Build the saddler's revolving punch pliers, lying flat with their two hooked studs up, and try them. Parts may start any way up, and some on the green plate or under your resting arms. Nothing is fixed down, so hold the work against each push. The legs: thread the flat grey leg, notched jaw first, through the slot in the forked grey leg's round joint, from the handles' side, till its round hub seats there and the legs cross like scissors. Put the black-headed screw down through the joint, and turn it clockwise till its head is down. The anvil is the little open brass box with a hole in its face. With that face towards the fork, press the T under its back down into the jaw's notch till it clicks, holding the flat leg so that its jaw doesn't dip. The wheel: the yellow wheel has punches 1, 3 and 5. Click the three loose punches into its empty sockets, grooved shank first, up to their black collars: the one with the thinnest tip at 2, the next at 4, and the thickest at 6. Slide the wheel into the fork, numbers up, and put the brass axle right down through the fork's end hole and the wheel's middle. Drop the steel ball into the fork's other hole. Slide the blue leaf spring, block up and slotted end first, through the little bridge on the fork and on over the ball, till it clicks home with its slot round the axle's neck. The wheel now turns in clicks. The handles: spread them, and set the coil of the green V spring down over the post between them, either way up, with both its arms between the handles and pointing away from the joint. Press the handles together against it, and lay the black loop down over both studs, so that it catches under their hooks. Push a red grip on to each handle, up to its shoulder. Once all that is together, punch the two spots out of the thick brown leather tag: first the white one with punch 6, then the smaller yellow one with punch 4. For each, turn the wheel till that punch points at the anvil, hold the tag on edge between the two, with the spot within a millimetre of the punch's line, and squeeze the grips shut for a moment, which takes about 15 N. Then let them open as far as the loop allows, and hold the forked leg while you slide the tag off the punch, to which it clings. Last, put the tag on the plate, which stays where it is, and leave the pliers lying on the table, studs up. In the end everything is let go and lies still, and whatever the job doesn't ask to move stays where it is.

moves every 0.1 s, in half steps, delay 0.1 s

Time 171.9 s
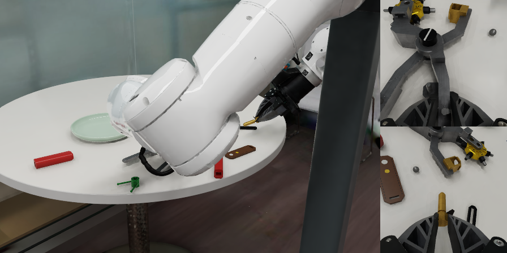C523 R544605503437577504468469589015e641512535 L495618472529571564591500458012e500548360

R427454514538452474490
R423460515539452475490
R425470518541452474490
R424478521541452474490e366500532
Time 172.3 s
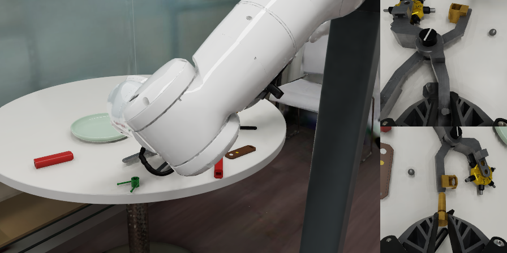C523 R531599505454588507432460561015e623513542 L495618472529571564591500458012e500548360

R426484523539454473490e354476521
R427492522540454470490
R427494524543452470490
R430500525543452470490
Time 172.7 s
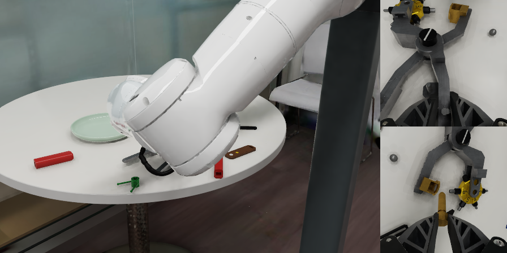C523 R517598509469593519409466521015e593506543 L495618472529571564591500458012e500548360

R431502526542454469490
R433508527542454469490
R432510528543452470490
R443512523536460475490
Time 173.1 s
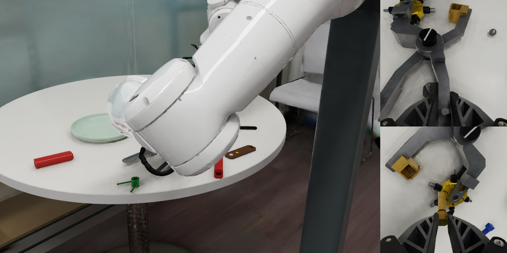C523 R503600513481590539403490476015e565495531 L495618472529571564591500458012e500548360

R452510519531468478490
R475506513516484489490
R490500507505496497490
R499500506
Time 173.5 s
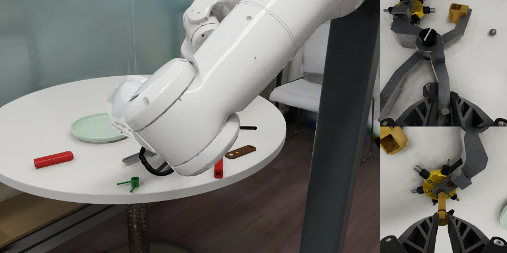C523 R498602514483587546406500465015e555493523 L495618472529571564591500458012e500548360

hold
hold
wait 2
R502504503503500500490
R502508503
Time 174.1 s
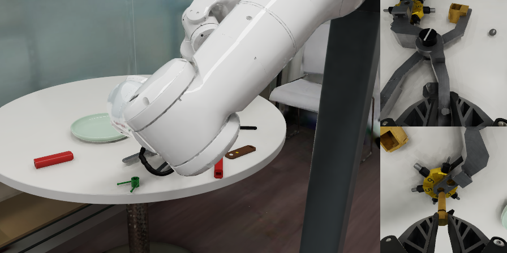C523 R498602515483587547406500466015e555493523 L495618472529571564591500458012e500548360

R501508502
hold
hold
hold
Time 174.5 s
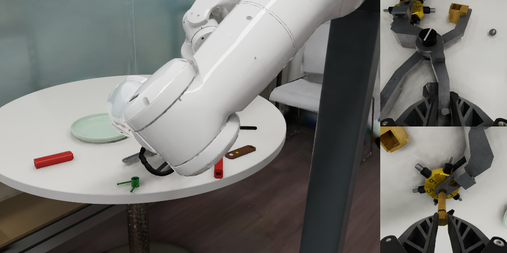C523 R498603515483587547406500466015e555494523 L495618472529571564591500458012e500548360

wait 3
R500504500
R500508500
R502512499
R500514500
R500514500
R500514500
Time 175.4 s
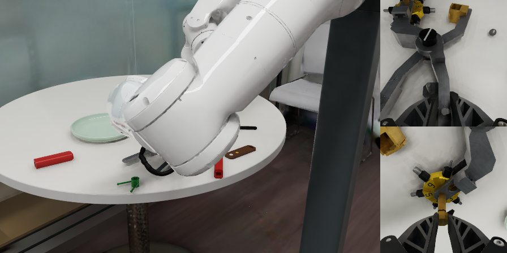C523 R498605515483587547406500466015e554496523 L495618472529571564591500458012e500548360

R500514500
R500514500
R500514500
R500514500
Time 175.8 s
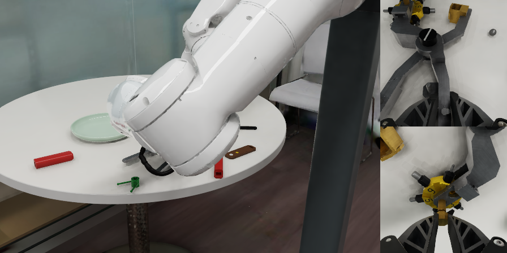C523 R498608515483587547406500466015e553498522 L495618472529571564591500458012e500548360

R500512500
R500510500
R500508500
R500508500
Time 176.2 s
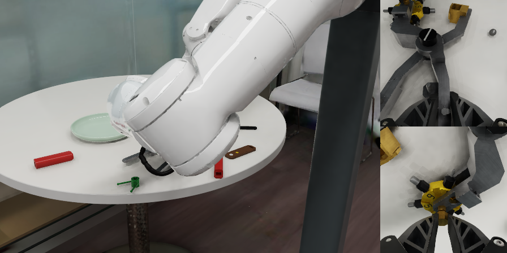C523 R498610515483587547406500466015e553499522 L495618472529571564591500458012e500548360

R500506500
R500500500
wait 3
R500500500
R502498499
R502498499500500500514
R502498499500500500509
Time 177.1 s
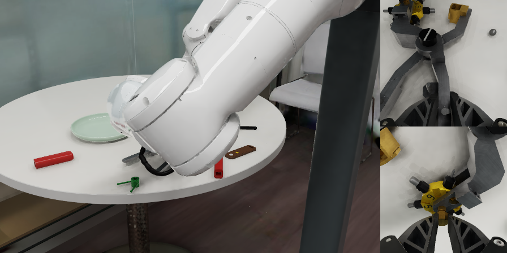C523 R498610515483586547406500466016e553499522 L495618472529571564591500458012e500548360

R502498499500500500506
hold
hold
hold
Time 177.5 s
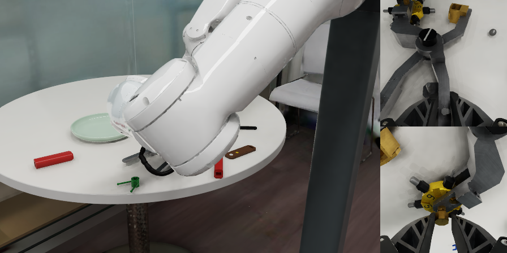C523 R498610515483586547406500466023e553498522 L495618472529571564591500458012e500548360

R502490496
R503482491
R506470484
R507462478
R523478467489498495504
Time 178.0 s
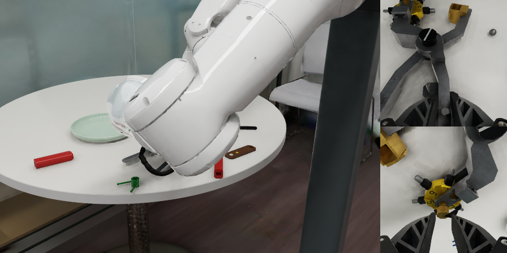C523 R500605512483586548406501466023e555496523 L495618472529571564591500458012e500548360

R542498456477496492500
R564510441466494487500
R573512430460494484500
R578512426460494484500
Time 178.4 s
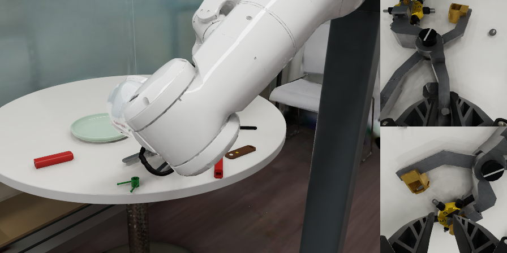C523 R511605501490596527407501462027e561495529 L495618472529571564591500458012e500548360

R578512426460494484500
R569512435464494486500e551534538
R557510446469496487500e543534531
R533506467483498493500
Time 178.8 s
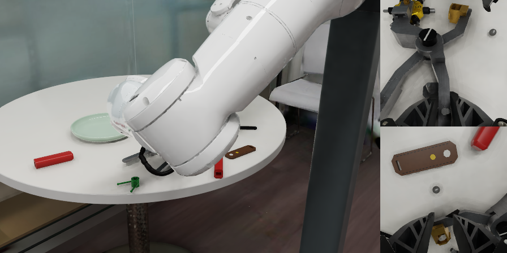C523 R525608489500600502409500459027e570499535 L495618472529571564591500458012e500548360

R509502489
hold
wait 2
R499522498
R498544501
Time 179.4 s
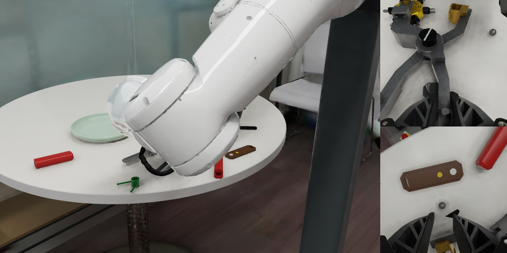C523 R526609487500600500409500458027e571502537 L495618472529571564591500458012e500548360

R502550503
R504542502
R503530500
R501522502
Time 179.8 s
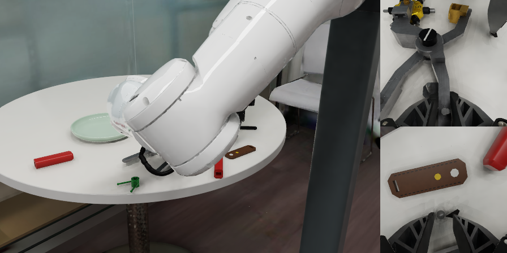C523 R526617487500600500409500458027e570506536 L495618472529571564591500458012e500548360

R501512502
R501506502
R500502500500500500473
R498502501500500500473
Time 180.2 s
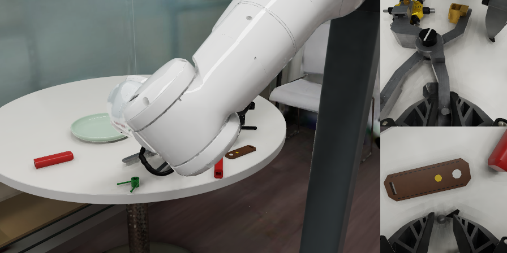C523 R526619487500600500409500458014e569507535 L495618472529571564591500458012e500548360

R498502501500500500486
R500502500500500500491
R500502500500500500491
R500500500500500500491
R498488501
R498478501
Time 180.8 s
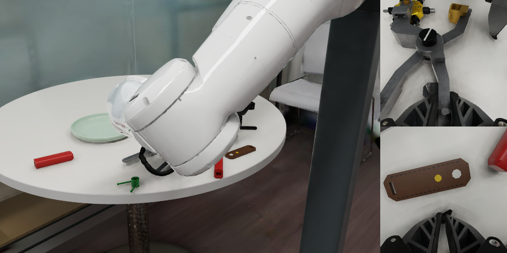C523 R526618487500600500409500459010e570506536 L495618472529571564591500458012e500548360

R483454514500514500491
R468440525500530500491
R433438547501546502491e517492510
R411446565501554502491e507504503
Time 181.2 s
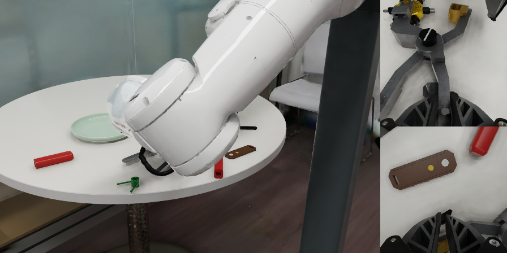C523 R521608492501600500403501476010e571504536 L495618472529571564591500458012e500548360

R396470575500558503491
R397494577500558503491
R415516567500550500491
R430526554500542500491
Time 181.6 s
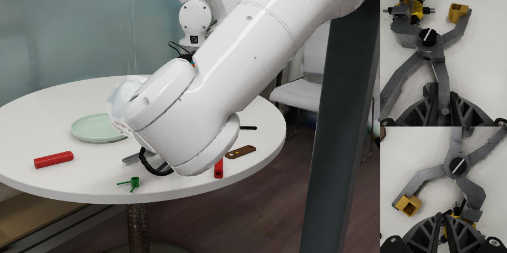C523 R501605506499600499401499515010e568507535 L495618472529571564591500458012e500548360

R463520528502522499491
R487508509500506500491
hold
hold
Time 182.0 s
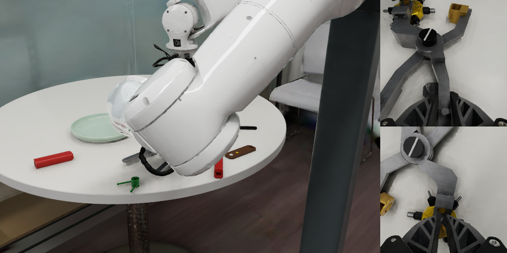C523 R496608510500600499403500525010e565510533 L495618472529571564591500458012e500548360

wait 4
R500506500
R502514499502502499491
R502518499
R500518500
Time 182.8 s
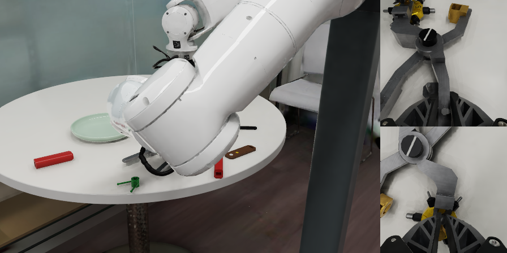C523 R496610509500600499403500526010e565511532 L495618472529571564591500458012e500548360

R498512501
R500506500
R500502500500500500514
R500500500500500500509
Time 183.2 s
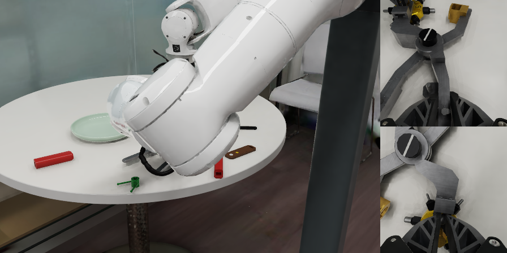C523 R496611509500600500403500526012e564512532 L495618472529571564591500458012e500548360

R500500500500500500506
hold
hold
hold
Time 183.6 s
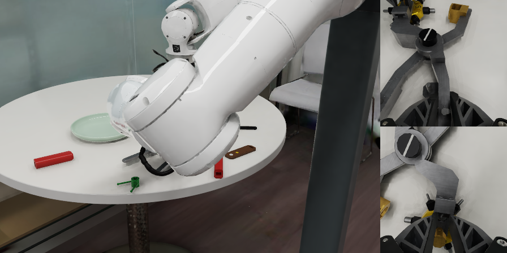C523 R496611509500600500403500526019e564511532 L495618472529571564591500458012e500548360

R500490500
R500480500
R500466500
R499458498
R497470500
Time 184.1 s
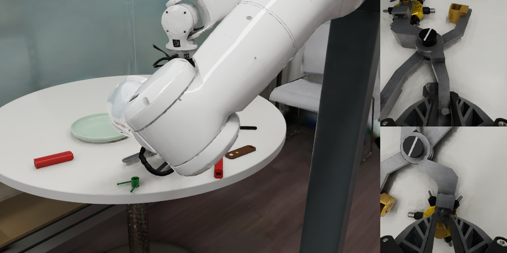C523 R496606510500600499403501526019e565510533 L495618472529571564591500458012e500548360

R499488498
hold
hold
hold
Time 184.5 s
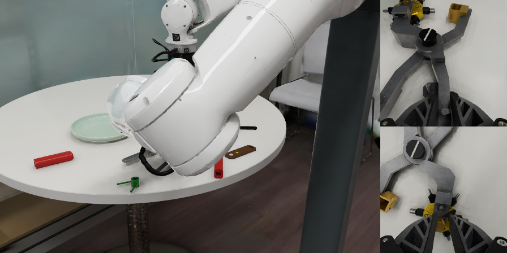C523 R496605510500600500403500526019e565507533 L495618472529571564591500458012e500548360

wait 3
R490492514509484503511
R482484527517470507511
R471482539527458511507
R466484548532450514500
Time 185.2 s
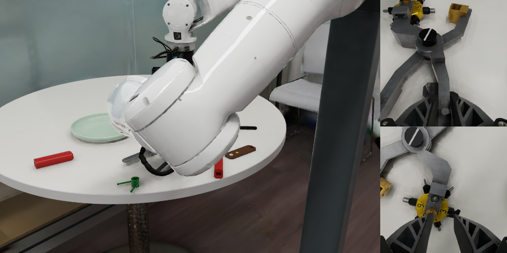C523 R493602515494599511400494507029e564504532 L495618472529571564591500458012e500548360

R463490552535446515500
R465494554534448513500
R465502551534448513500
R465506551534448513500
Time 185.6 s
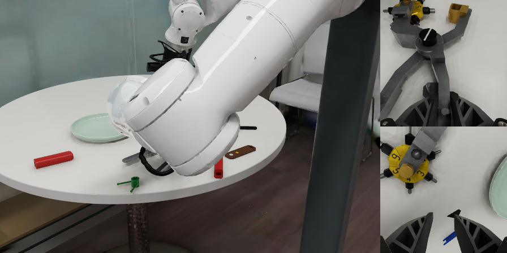C523 R484600526475592529407486466029e564500532 L495618472529571564591500458012e500548360

R468518549534446510500e506506505
R468522549534446510500e506514505
R475536544532450512500
R477544543532450512500
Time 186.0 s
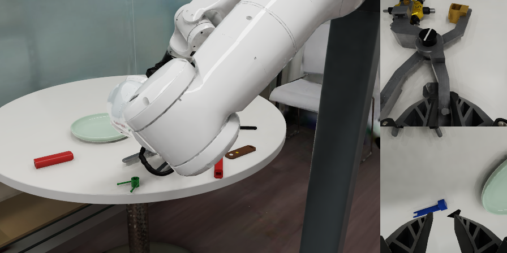C523 R476603536453580537429491430029e564501532 L495618472529571564591500458012e500548360

R485546535528456509500
R492542527525464507500
R498526514512482504500
R502512506
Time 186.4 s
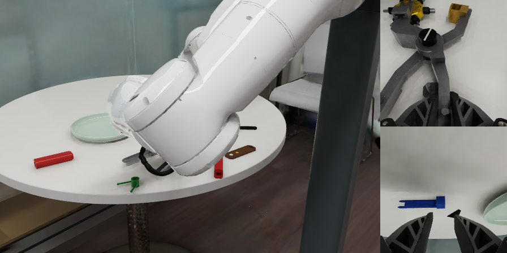C523 R474611541440571536449500414029e564504532 L495618472529571564591500458012e500548360

hold
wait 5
R486518508
R473534517
R474536518
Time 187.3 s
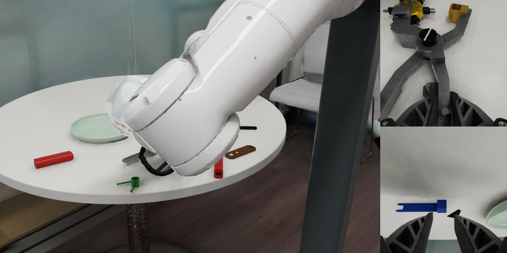C523 R471614543439571536449500414029e562508531 L495618472529571564591500458012e500548360

R477530516
R484522511
R490516510
R495508506
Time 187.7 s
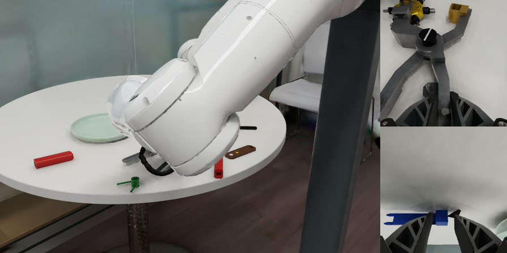C523 R467619545439571536449500414029e560513528 L495618472529571564591500458012e500548360

hold
R500500500500498500470
R500500500499498498470
R501500502499500498484
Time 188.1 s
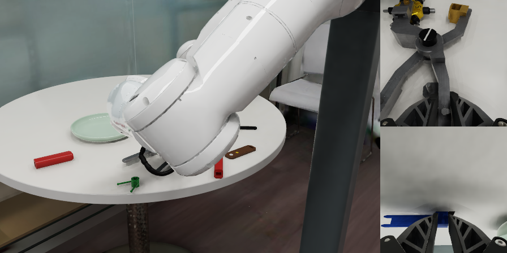C523 R466619545439571535449499414014e559513528 L495618472529571564591500458012e500548360

R501500502500500500487
R503500500502500499487
R503502500502500499487
R503490500
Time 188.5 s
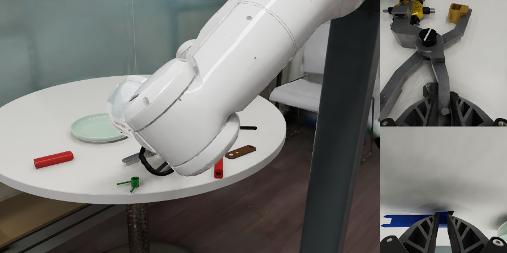C523 R466619545439571536449500414014e560512528 L495618472529571564591500458012e500548360

R502476499
R525464487488506489490
R551460475475510478490
R571452458465514471490
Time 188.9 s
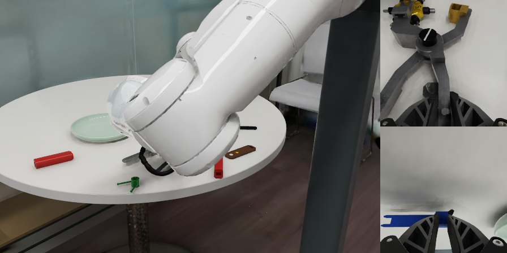C523 R472614543447579531446497416014e563507531 L495618472529571564591500458012e500548360

R587454447459516465490
R594460439458516464490e556466532
R596468442458516464490e553484527
R599478439455516463490
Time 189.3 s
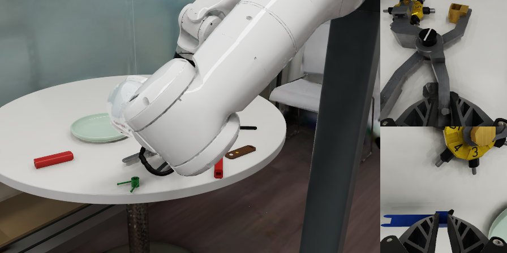C523 R493608531475596508433489426014e572499536 L495618472529571564591500458012e500548360

R598484441456516462490
R601492442458516461490
R602498443459518463490
R603506448459518463490e530532515
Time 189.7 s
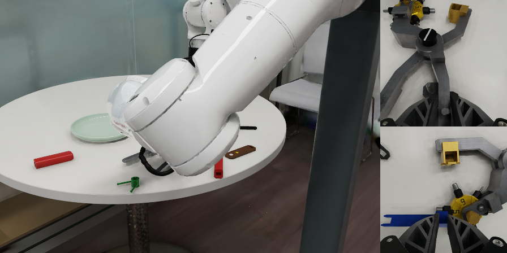C523 R513605517501597478421487439014e578500539 L495618472529571564591500458012e500548360

R607516447457518459490e529544514
R600524445455518460490
R599528446456518462490
R588534458464514466490
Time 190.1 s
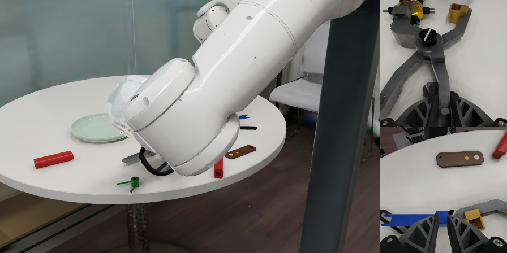C523 R534609505522581446412493453014e581507541 L495618472529571564591500458012e500548360

R575538467471512472490
R539524483484506484490e506540498
R516512499497502492490e507522500
hold
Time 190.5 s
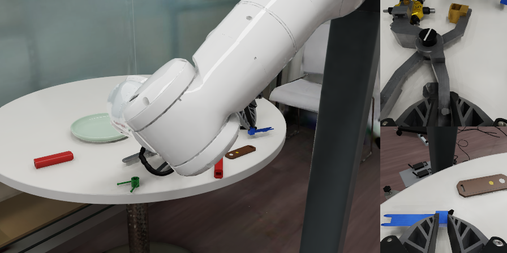C523 R543613501529570435409499459014e582514541 L495618472529571564591500458012e500548360

hold
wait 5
R500510500
R500520500501500502490
R502520499
